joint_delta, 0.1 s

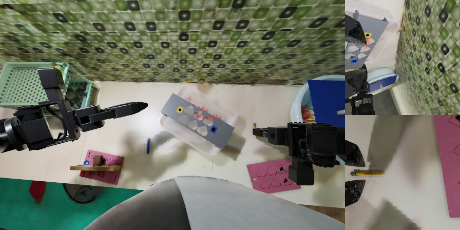R joints 25 -54 0 -130 80 -58 59, 244 -287 22, 25 2 -97, -8 100 0, 21. L joints 66 59 43 -137 103 37 -19, 269 164 242, 39 -85 -34, -33 -48 81, 41. Camera 144 44 607, 26 8 -96, 6 -100 -6

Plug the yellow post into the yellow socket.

R501504504502507502499499 L500500500500500500500501
